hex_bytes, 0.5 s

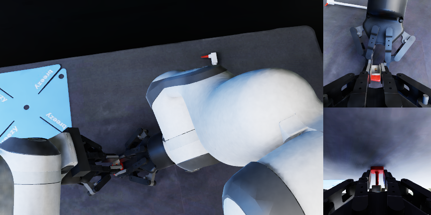R -89 976 263, -76 64 -11, 15 0 -99, 23. L -109 941 258, 67 71 23, 33 -1 -94, 16. Camera 1000, 0 92 39, 100 0 0

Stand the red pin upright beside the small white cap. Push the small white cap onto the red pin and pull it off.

800800800800800800FFF7B280684E800800800FEA
